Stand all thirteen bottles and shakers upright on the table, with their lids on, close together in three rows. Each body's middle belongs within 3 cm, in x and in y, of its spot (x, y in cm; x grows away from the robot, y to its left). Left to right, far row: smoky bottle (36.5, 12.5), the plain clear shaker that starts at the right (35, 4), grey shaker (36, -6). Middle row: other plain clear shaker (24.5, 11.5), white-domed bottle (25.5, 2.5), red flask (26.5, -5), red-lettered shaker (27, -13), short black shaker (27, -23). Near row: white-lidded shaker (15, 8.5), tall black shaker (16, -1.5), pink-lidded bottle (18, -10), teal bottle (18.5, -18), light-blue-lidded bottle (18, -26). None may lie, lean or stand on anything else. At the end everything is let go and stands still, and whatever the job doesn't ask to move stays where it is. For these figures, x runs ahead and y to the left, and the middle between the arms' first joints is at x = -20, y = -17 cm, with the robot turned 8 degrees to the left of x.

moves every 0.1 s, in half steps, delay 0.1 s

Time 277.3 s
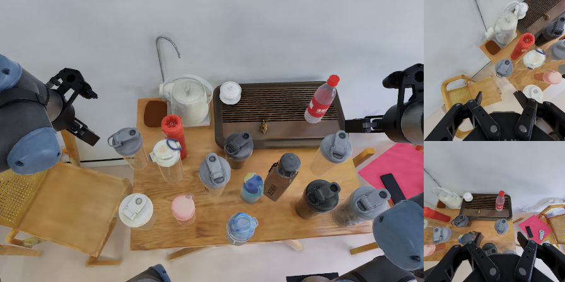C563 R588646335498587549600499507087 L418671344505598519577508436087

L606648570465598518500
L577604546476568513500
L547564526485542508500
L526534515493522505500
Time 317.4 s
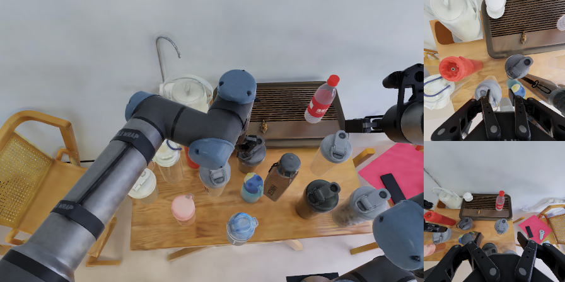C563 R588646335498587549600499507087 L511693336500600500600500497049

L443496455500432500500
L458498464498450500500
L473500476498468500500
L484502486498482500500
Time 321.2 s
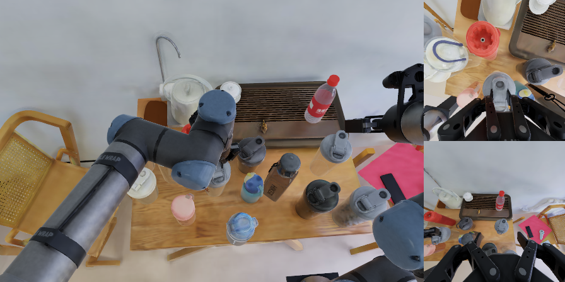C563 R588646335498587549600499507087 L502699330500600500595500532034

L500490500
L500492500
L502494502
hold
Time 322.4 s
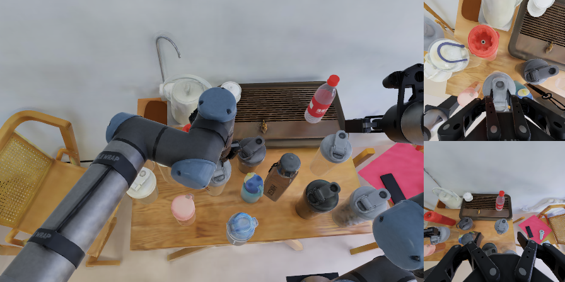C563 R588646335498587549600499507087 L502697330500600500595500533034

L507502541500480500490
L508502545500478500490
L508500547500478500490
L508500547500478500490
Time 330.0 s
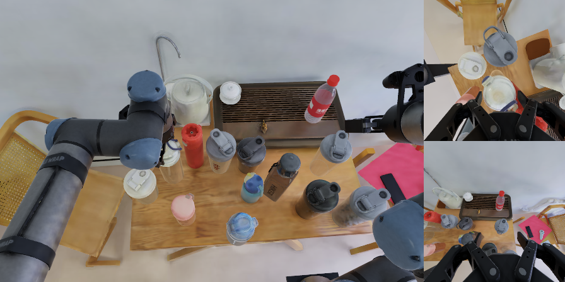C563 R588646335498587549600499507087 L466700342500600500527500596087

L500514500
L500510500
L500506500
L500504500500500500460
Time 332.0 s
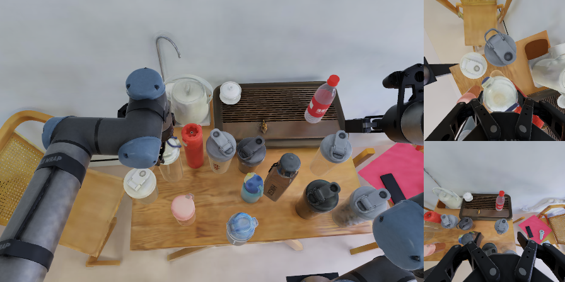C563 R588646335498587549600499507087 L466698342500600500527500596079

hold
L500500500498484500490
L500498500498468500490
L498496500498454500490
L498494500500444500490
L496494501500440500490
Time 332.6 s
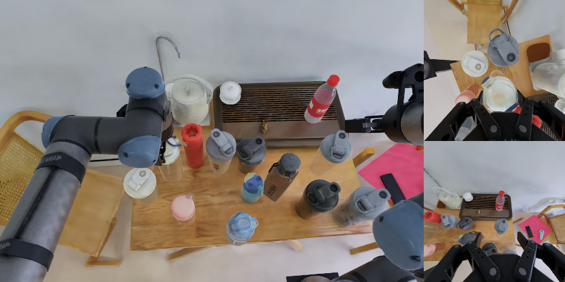C563 R588646335498587549600499507087 L466697342500600500517500599079

L496494503500436500490
L495494509500438500490
L494496515500440500490
L493500525500456500490
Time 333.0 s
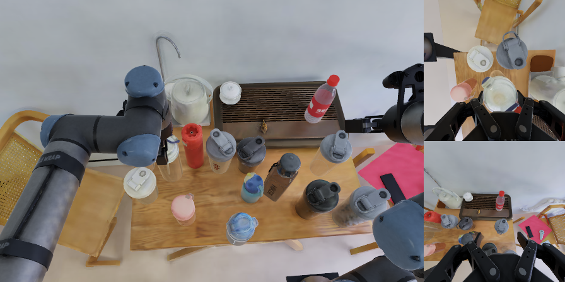C563 R588646335498587549600499507087 L465696342500600500491500600079

L492506533500470500490
L493510539500484500490
L492512543500492500490
L493518537
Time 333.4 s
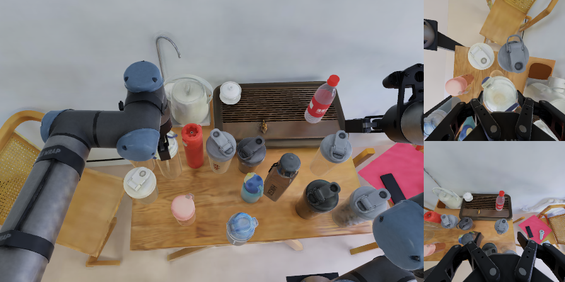C563 R588646335498587549600499507087 L464696346500600500477500597079

L494526531
L495526522
L498526514
L499522508
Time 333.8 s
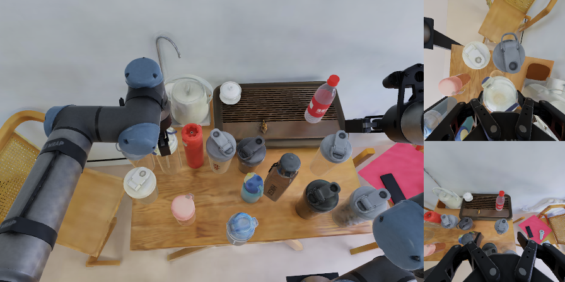C563 R588646335498587549600499507087 L464699350500600500476500597079

L499518504
L500514502500500500514
L500510500500500500508
L500508500500500500508
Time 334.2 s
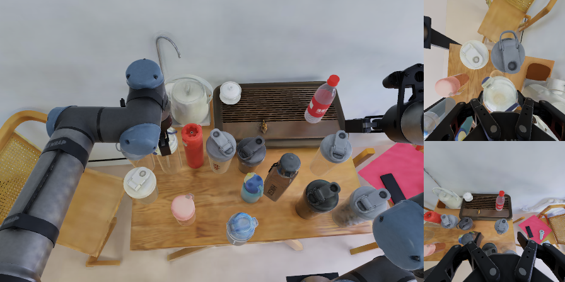C563 R588646335498587549600499507087 L464701350500600500476500597079

L500506500498500500508
L500492500498500500507
L500480500
L500466500
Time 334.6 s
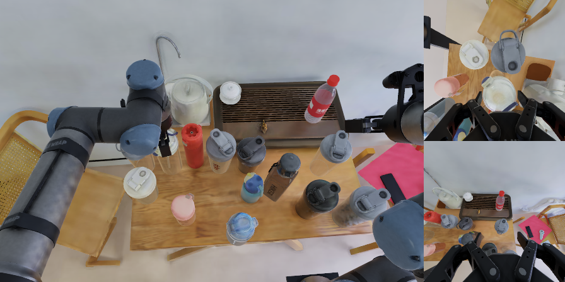C563 R588646335498587549600499507087 L464701350500600500476500597087

L500458500
L500452500
L500448500
L500446500
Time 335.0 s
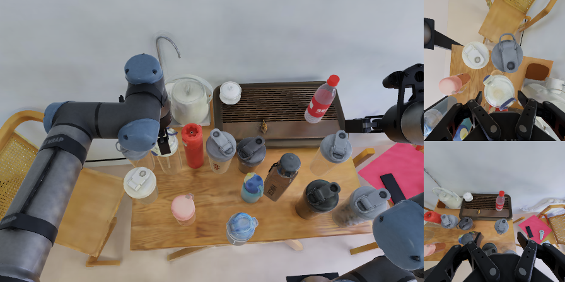C563 R588646335498587549600499507087 L464697350500600499476501597087

L500452500
L500454500
L500454500
L500452500502500500485
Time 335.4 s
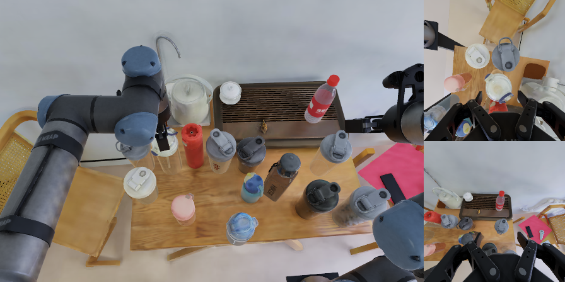C563 R588646335498587549600499507087 L464691350500600499476501597087

L500450500502500500485
L500460500502500500484
L500472500
L500482500
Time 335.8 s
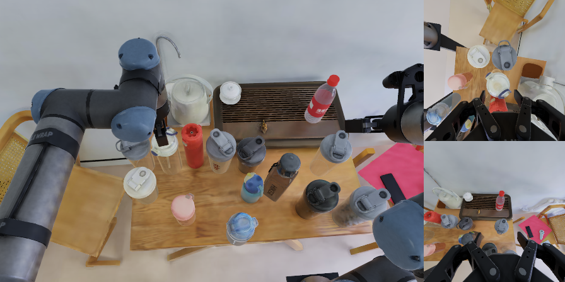C563 R588646335498587549600499507087 L464686350500600500476500597073

L500490500
L500494498
hold
hold
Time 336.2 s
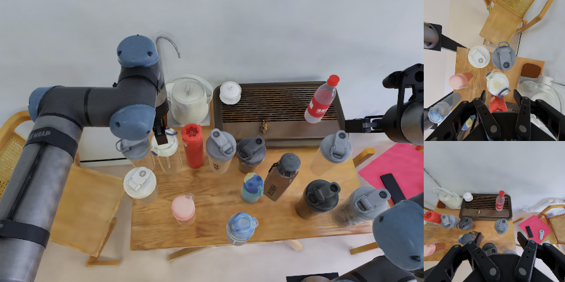C563 R588646335498587549600499507087 L464684350500600500476500597071

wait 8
L518502500500504500500
L571510493500516500500
L646520478498532500500
L726530454500550500500
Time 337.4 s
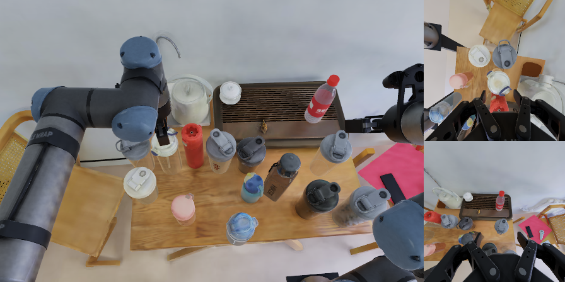C563 R588646335498587549600499507087 L467685350500600500478500597071

L699526457500544500500
L743534428500554500500
L769538397500562500500
L719532411500550500500
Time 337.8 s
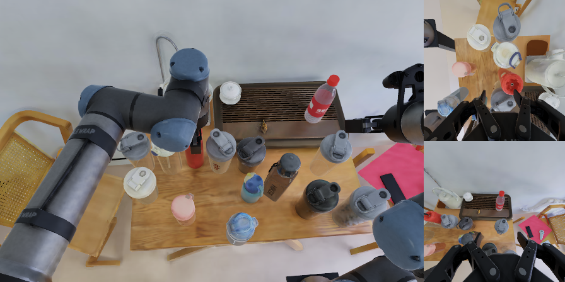C563 R588646335498587549600499507087 L492688344500600500497500600071

L728534386500554500500
L709532379500550500500
L675528389500542500500
L625520417500532500500
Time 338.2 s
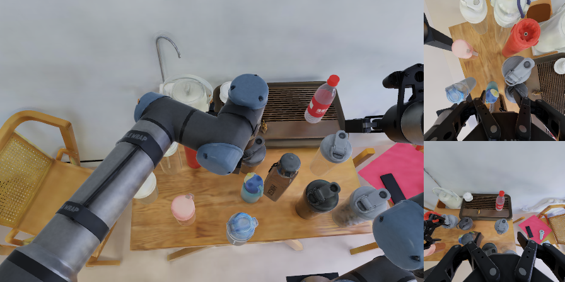C563 R588646335498587549600499507087 L520693331500600500520500598071

L577512447500520498500
L542506473500510498500
L520502488
L511500495
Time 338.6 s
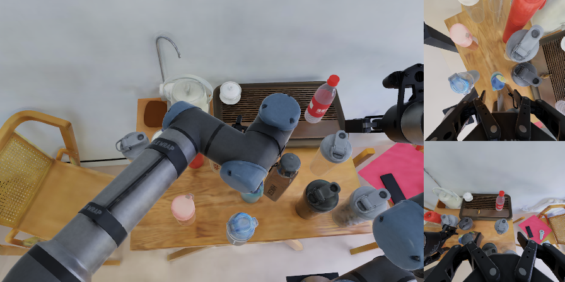C563 R588646335498587549600499507087 L531695324500600500529500596071

L504500499
hold
hold
hold
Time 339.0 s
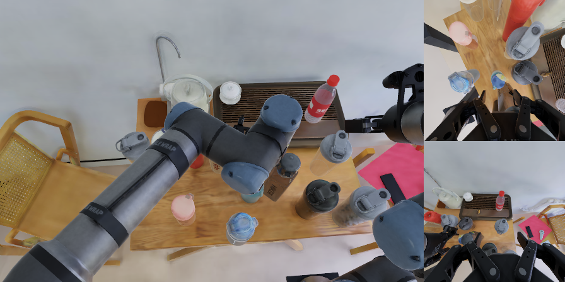C563 R588646335498587549600499507087 L533695323500600500530500595071

hold
L504510502
L505520505
L507530505
L506538503
L504544501
L502548500
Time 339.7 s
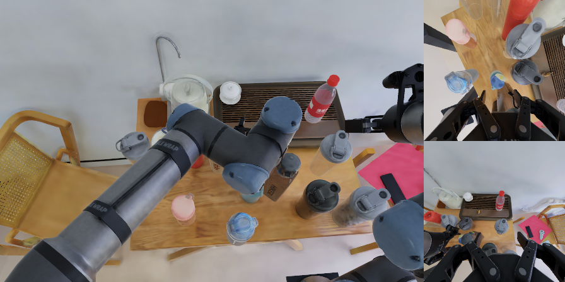C563 R588646335498587549600499507087 L533698324501600500530500595071

L500550498
L500550498
L498550498
L498552498
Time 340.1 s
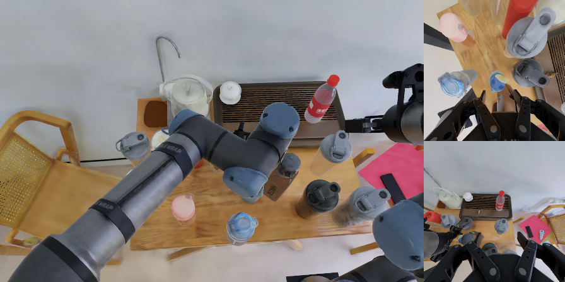C563 R588646335498587549600499507087 L534703324501600500530500595071

L498552498
L498542498
L498542498
L500540500
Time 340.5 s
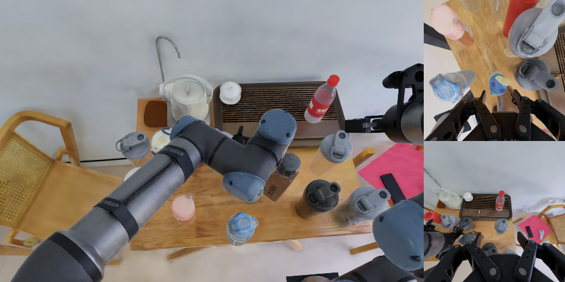C563 R588646335498587549600499507087 L534709324501600500530500595071

L500542500
L500540500
L498538498
L498536498
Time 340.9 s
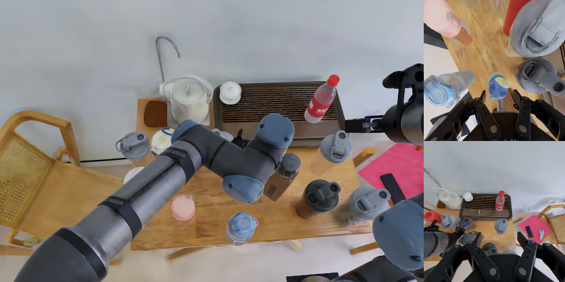C563 R588646335498587549600499507087 L534713324501600500530500595071

L498532498
L498530498
L498522498
L498520498
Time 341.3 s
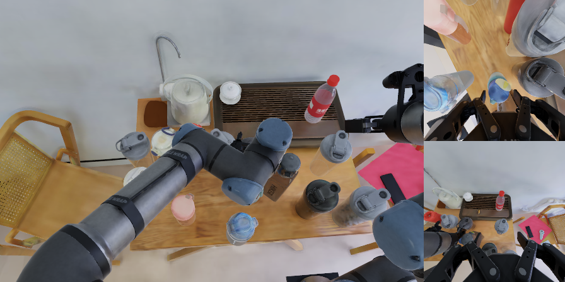C563 R588646335498587549600499507087 L534717324501600500530500595071

L498520498
L498518498
L500516498
L500514500
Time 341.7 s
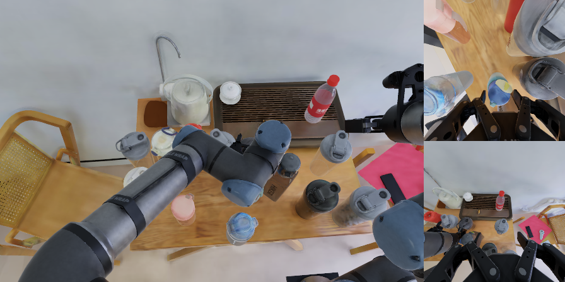C563 R588646335498587549600499507087 L534719324501600500530500595071

L500510500500500502460
L498508498500500502460
L498504498500500502460
hold
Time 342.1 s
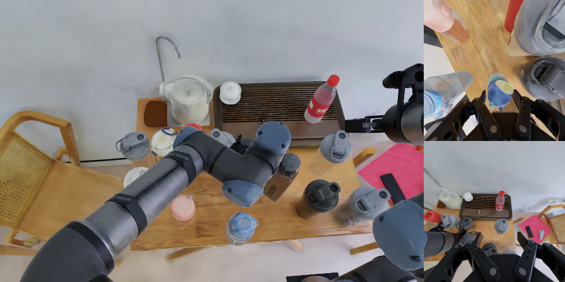C563 R588646335498587549600499507087 L534721324500600500530500595064

L498502500500500500460
L498502500500500500460
L498490500500500500460
L498478500
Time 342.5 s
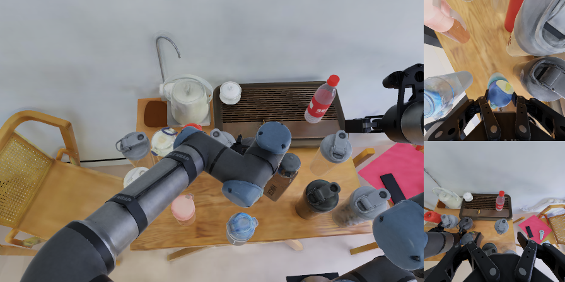C563 R588646335498587549600499507087 L534721324500600500530500595056

L498470500
L500470500
L500476502
L500484502
